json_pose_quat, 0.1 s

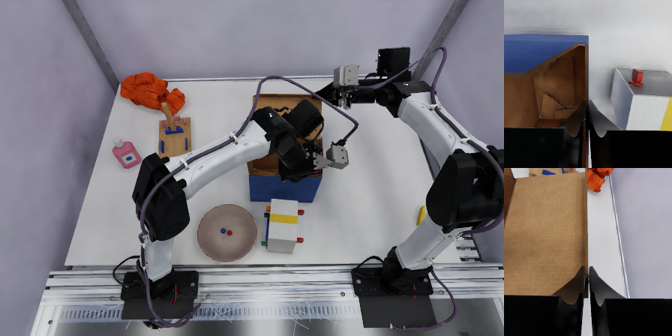R 427 -119 260, 23 94 -24, 84 -7 54, 3. L 235 -63 158, -1 -48 -88, -100 5 -1, 3. Camera -137 47 855, 50 1 -86, -1 -100 -2
{"right": {"position": [0.427, -0.119, 0.260], "rotation": [0.222, -0.450, -0.646, -0.575], "gripper": 0.003}, "left": {"position": [0.235, -0.063, 0.158], "rotation": [0.173, 0.668, -0.703, 0.174], "gripper": 0.003}}

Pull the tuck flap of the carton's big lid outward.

{"right": {"position": [0.427, -0.121, 0.264], "rotation": [0.310, -0.520, -0.605, -0.516], "gripper": 0.000}, "left": {"position": [0.232, -0.062, 0.157], "rotation": [0.175, 0.663, -0.709, 0.168], "gripper": 0.000}}
